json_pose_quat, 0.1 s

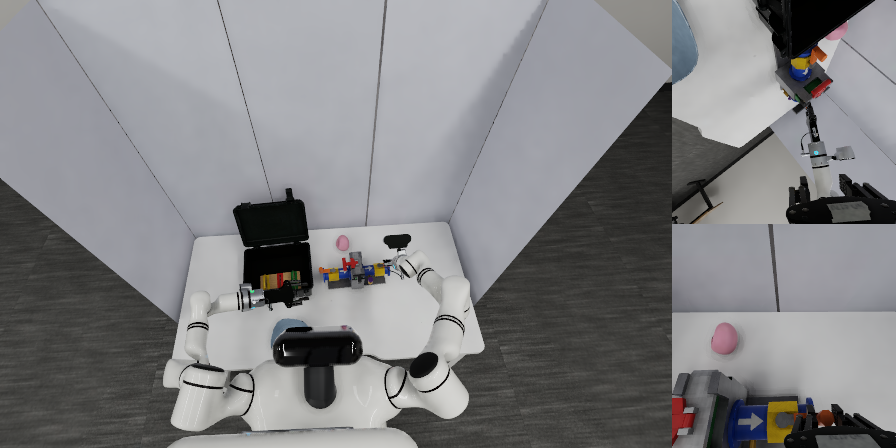R 529 -273 117, 50 4 -87, 6 -100 -1, 25. L 349 68 270, 21 -94 -25, 82 3 58, 43. Camera -125 -44 1376, 56 -1 -83, -4 -100 -2
{"right": {"position": [0.529, -0.273, 0.117], "rotation": [0.011, -0.965, -0.030, -0.259], "gripper": 0.025}, "left": {"position": [0.349, 0.068, 0.270], "rotation": [0.573, 0.665, 0.430, -0.213], "gripper": 0.043}}

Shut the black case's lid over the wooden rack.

{"right": {"position": [0.528, -0.274, 0.132], "rotation": [0.009, -0.965, -0.033, -0.260], "gripper": 0.026}, "left": {"gripper": 0.044}}
